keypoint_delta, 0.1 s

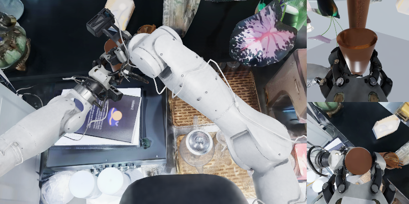R -161 692 452, -56 67 49, 66 0 75, 73. L -150 740 453, 66 -4 75, -75 0 66, 72. Camera 1067, -6 93 37, 100 7 0

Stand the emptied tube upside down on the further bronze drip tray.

R500500500527500531473500469 L500500500525500478475500522
